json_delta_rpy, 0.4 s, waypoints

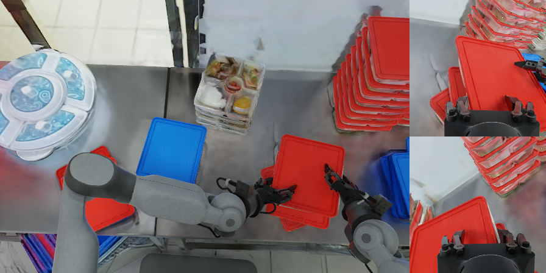R 505 -413 193, 79 8 -61, -26 -85 -45, 61. L 456 -263 184, 53 -64 -56, -45 -77 46, 68. Camera 117 -35 1261, 41 3 -91, 7 -100 0

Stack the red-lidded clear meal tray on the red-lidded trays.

{"right": {"position": {"x": -9.6, "y": 19.3, "z": -17.6}, "rotation": {"roll": 1.6, "pitch": -0.1, "yaw": 2.7}, "grip": 0.61}, "left": {"position": {"x": -16.8, "y": -19.6, "z": -10.9}, "rotation": {"roll": -1.5, "pitch": -0.2, "yaw": -1.4}, "grip": 0.61}}
